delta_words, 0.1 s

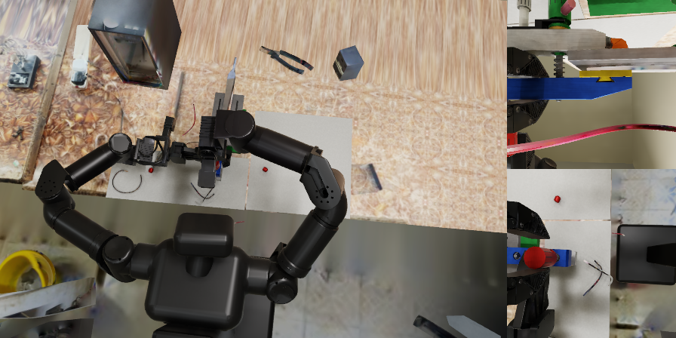R -117 1219 373, -1 100 1, -100 -1 9, 41. L -120 1299 420, 100 2 -9, 1 -100 -1, 26. Camera 1445, 0 96 28, 100 0 0

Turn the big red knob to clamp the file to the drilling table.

R left 2 down 1 away 1 ccw 28 tipleft 1 L right 0 close 26
